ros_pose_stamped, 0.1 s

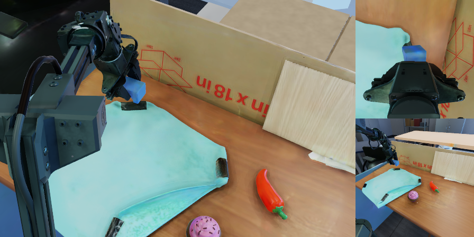R 372 199 76, 27 0 -96, 96 11 27, 33. Camera 3 -141 569, 54 35 -76, 54 -84 0
pose: {position: {x: 0.3722, y: 0.1995, z: 0.0760}, orientation: {x: 0.660, y: 0.739, z: 0.090, w: 0.102}}
gripper: {position: 0.0333}

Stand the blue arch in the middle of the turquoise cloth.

pose: {position: {x: 0.3478, y: 0.1784, z: 0.0760}, orientation: {x: 0.672, y: 0.728, z: 0.088, w: 0.103}}
gripper: {position: 0.0219}
